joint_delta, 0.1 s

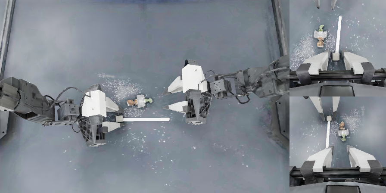R joints -13 11 54 -20 -29 9, 47 -74 49, -1 79 -61, 100 2 1, 33. L joints -2 16 53 -11 -29 5, 5 73 19, 8 -76 -65, -99 -10 0, 31. Camera -169 -9 788, 29 1 -96, 0 -100 -1

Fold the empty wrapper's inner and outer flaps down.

R492523477475493511507 L499495511492514508501
